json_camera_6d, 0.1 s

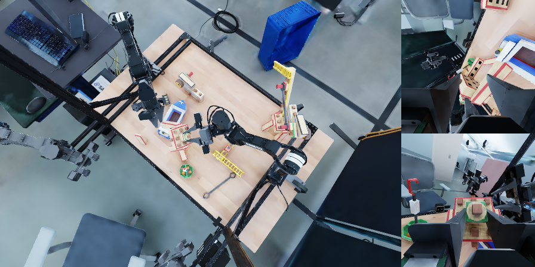R -65 13 911, -97 22 12, -24 -95 -18, 31. L -195 -50 925, 20 86 47, 18 -51 84, 49. Camera 1109, 0 -24 -97
{"right": {"position": [-0.065, 0.013, 0.911], "rotation": [-0.079, 0.204, -0.976, -0.242, -0.953, -0.180], "gripper": 0.031}, "left": {"position": [-0.195, -0.050, 0.925], "rotation": [-0.962, 0.083, 0.260, 0.184, -0.509, 0.841], "gripper": 0.049}}

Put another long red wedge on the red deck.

{"right": {"position": [-0.065, 0.014, 0.911], "rotation": [-0.082, 0.200, -0.976, -0.235, -0.956, -0.176], "gripper": 0.000}, "left": {"position": [-0.214, -0.031, 0.935], "rotation": [-0.983, 0.180, -0.039, -0.141, -0.599, 0.788], "gripper": 0.049}}
